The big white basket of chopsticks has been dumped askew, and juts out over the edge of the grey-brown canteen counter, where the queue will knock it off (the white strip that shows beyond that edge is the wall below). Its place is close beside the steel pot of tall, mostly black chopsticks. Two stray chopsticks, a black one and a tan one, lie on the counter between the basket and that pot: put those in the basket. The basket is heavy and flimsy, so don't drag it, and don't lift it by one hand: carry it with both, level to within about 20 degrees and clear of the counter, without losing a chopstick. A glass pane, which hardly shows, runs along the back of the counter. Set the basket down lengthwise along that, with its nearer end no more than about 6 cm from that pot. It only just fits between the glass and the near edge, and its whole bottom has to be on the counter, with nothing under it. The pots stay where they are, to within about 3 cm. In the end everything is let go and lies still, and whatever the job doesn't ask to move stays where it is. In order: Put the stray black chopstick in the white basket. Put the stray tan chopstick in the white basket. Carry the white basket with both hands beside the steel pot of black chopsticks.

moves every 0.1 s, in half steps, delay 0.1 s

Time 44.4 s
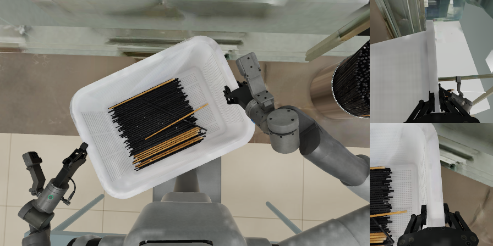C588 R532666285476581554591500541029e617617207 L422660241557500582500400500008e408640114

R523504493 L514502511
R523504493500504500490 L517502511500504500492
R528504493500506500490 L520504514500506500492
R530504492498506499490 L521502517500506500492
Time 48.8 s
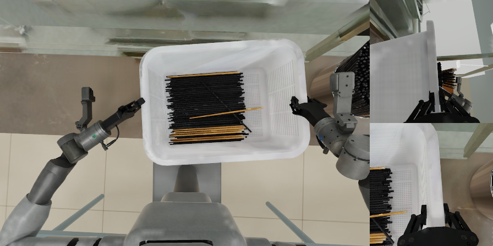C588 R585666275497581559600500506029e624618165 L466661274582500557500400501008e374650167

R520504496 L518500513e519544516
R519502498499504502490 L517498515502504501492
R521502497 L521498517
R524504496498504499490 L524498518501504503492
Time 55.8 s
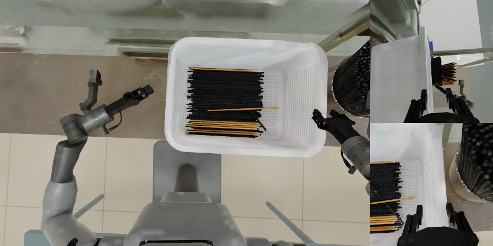C588 R599659263503581559600500495044e618612148 L471661281588500547500400501034e390675176

hold
hold
hold
hold
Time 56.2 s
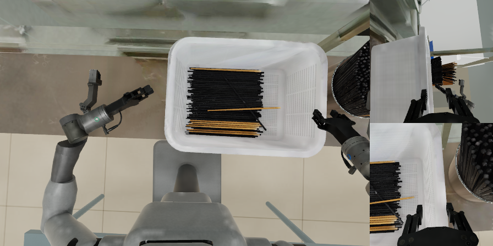C588 R599659263503581559600500495044e618612148 L470661281588500547500400501034e390675176

hold
hold
hold
hold
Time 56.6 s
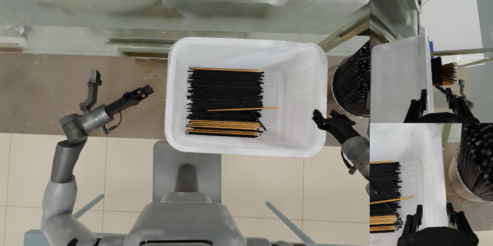C588 R599659263503581559600500495044e618612147 L470661282588500547500400501034e390675176

hold
hold
hold
hold
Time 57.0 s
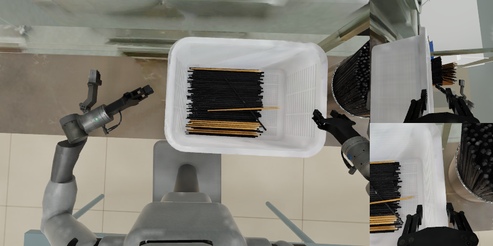C588 R599659263503581559600500495044e618612147 L470661282588500547500400501034e390675176

done
